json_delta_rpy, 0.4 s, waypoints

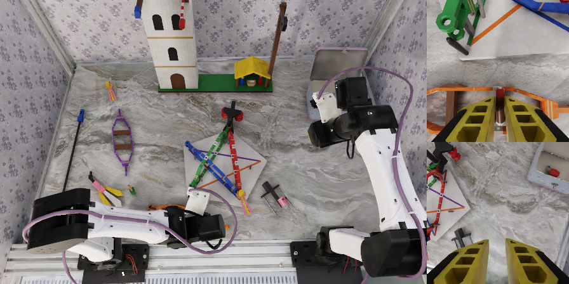R 275 -277 216, 40 12 -91, 29 -96 0, 18. L 111 62 25, 50 -14 -85, -26 -96 1, 9. Camera -152 2 953, 49 1 -87, -1 -100 -2

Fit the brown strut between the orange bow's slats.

{"right": {"position": {"x": 0.0, "y": 0.1, "z": 0.0}}, "left": {"position": {"x": -0.6, "y": 2.4, "z": -1.0}, "rotation": {"roll": 1.2, "pitch": 0.2, "yaw": -0.4}, "grip": 0.00}}
